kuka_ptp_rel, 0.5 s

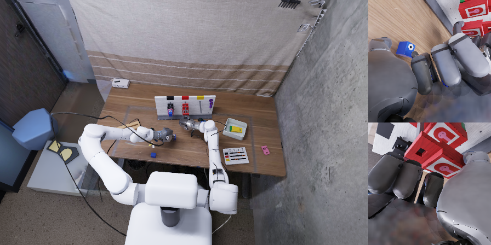R joints -36 -1 -9 -89 162 29 -63, 659 -21 125, 86 11 -49, 11 -99 -2, 42, tips -25 -138 238, -22 -186 238, -4 -138 138, 19 -142 130, 32 -145 124. L joints -44 51 144 -108 81 5 12, 531 107 80, 71 7 -70, 10 -99 0, 43, tips -52 142 230, -50 193 231, -18 138 131, 4 142 127, 23 144 123. Camera -184 -41 1394, 54 2 -84, 7 -100 2

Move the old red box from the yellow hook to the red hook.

R: PTP_REL {A1 -0.04, A2 0.03, A3 -0.03, A4 -0.08, A5 0.01, A6 0.05, A7 0.03}
R: GRIP(0.0)
L: GRIP(42.3)
